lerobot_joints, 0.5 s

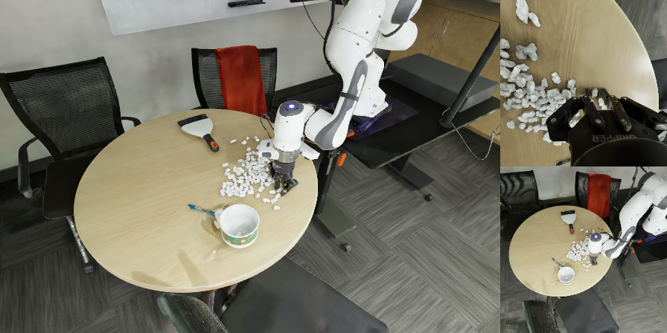R joints 33 44 -13 -112 20 154 0, 573 194 12, 1 1 -100, -6 100 1, 35. Camera 1023 710 776, -38 -61 -69, -86 52 1
{"j1.pos": 32.6, "j2.pos": 43.8, "j3.pos": -13.1, "j4.pos": -111.8, "j5.pos": 19.5, "j6.pos": 153.9, "j7.pos": 0.5, "grip.pos": 40}

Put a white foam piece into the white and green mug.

{"j1.pos": 33.2, "j2.pos": 43.7, "j3.pos": -13.6, "j4.pos": -112.0, "j5.pos": 19.2, "j6.pos": 153.7, "j7.pos": 1.0, "grip.pos": 0}
